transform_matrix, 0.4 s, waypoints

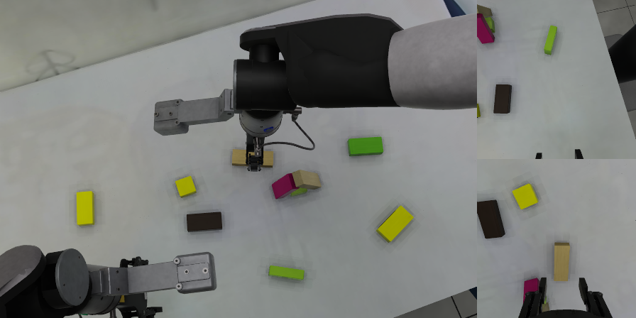R 414 -78 76, 1 0 -100, 92 -39 1, 43. L 253 141 100, -7 -28 -96, -98 22 0, 44. Camera 164 38 980, 25 -9 -96, -34 -94 0
right matrix: 0.391 0.920 0.006 0.414 0.920 -0.391 -0.001 -0.078 0.002 0.006 -1.000 0.076; gripper: 0.043
left matrix: -0.208 -0.976 -0.067 0.253 -0.935 0.218 -0.279 0.141 0.287 0.005 -0.958 0.100; gripper: 0.044

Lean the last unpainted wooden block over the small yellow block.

right matrix: 0.392 0.920 0.004 0.414 0.920 -0.392 0.000 -0.078 0.002 0.004 -1.000 0.017
left matrix: -0.208 -0.976 -0.067 0.253 -0.935 0.218 -0.280 0.141 0.288 0.004 -0.958 0.100; gripper: 0.045
